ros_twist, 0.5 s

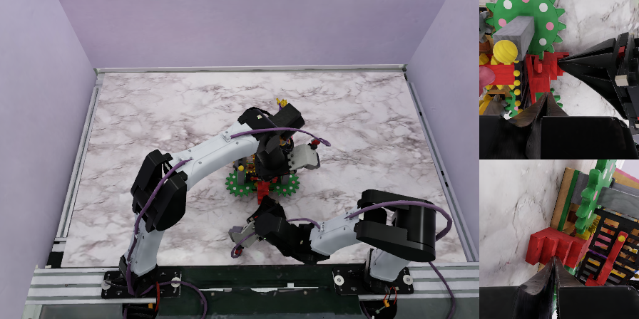R 221 -29 33, 75 42 -51, 41 30 86, 0. L 249 -36 114, -2 -33 -94, -100 -2 3, 0. Camera -166 52 944, 50 -1 -87, -1 -100 0

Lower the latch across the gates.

right_twist: {linear: {x: 0.000, y: 0.000, z: 0.000}, angular: {x: -0.01, y: 0.00, z: 0.00}}
right_gripper: {position: 0.000}
left_twist: {linear: {x: -0.004, y: -0.001, z: -0.002}, angular: {x: 0.00, y: 0.01, z: -0.02}}
left_gripper: {position: 0.000}
